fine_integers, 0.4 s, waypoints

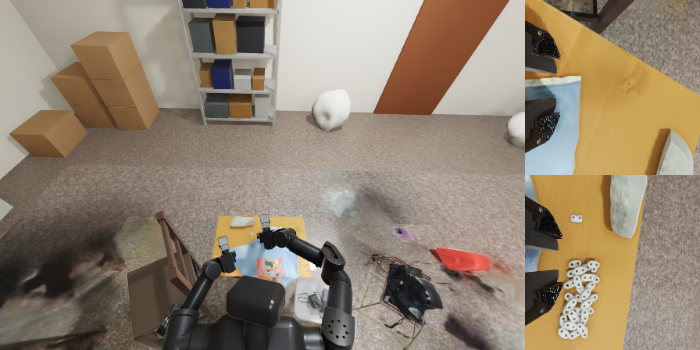R 567 -14 76, 53 10 -84, 19 -98 1, 23. L 445 210 15, 45 21 -87, 41 -91 0, 29. Camera -40 -10 1309, 67 1 -75, 3 -100 1
56650,-1384,7552,-29552,-2905,-8741,2309,44491,20964,1454,-28686,-6204,-7611,2921

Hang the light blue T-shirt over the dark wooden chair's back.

50782,-11142,10060,-29792,-2225,-8426,2982,44632,20869,1581,-28711,-6208,-7685,0
